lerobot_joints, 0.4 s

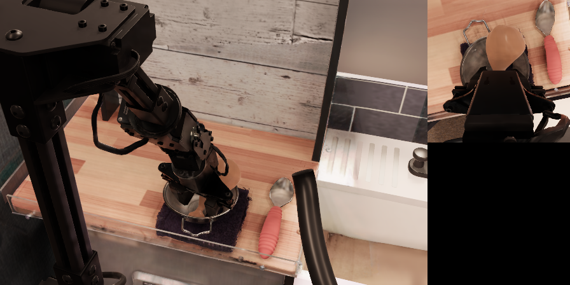R joints -3 0 57 -7 15 15, 240 -15 39, 32 -3 -95, -20 -98 -4, 32. Camera -211 -176 560, 71 23 -66, 30 -95 0
{"j1.pos": -3.1, "j2.pos": -0.1, "j3.pos": 56.7, "j4.pos": -6.9, "j5.pos": 14.9, "j6.pos": 15.1, "grip.pos": 62}

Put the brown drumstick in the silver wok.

{"j1.pos": -3.8, "j2.pos": 2.0, "j3.pos": 56.9, "j4.pos": -7.8, "j5.pos": 13.4, "j6.pos": 16.2, "grip.pos": 0}
